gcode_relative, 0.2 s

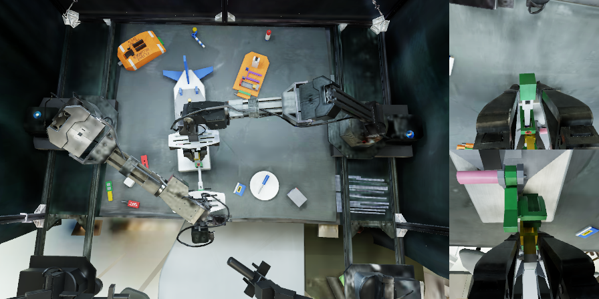R -118 77 79, -38 -1 -93, 10 -99 -3, 18. L -231 60 74, 19 3 -98, -12 99 1, 18. Camera -248 -16 963, 18 0 -98, 3 -100 0

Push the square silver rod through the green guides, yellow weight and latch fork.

T1 G91 G1 X-0.1 Y-0.5 Z-2.5 A0.0 B0.0 C0.0 S0.0
T2 G91 G1 X0.0 Y0.0 Z0.0 A0.0 B0.0 C0.0 S0.0
